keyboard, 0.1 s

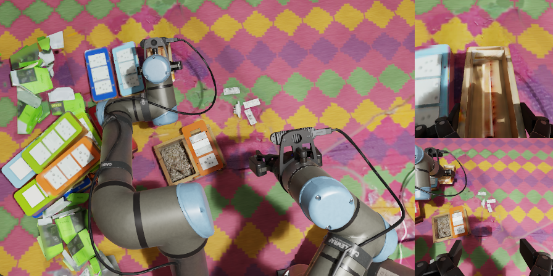R 166 883 181, -8 87 48, 99 0 16, 87. L -155 1239 549, -6 90 43, 99 0 15, 86. Camera 1315, 0 97 23, 100 0 0

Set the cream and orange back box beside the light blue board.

L> f2 i1 x40
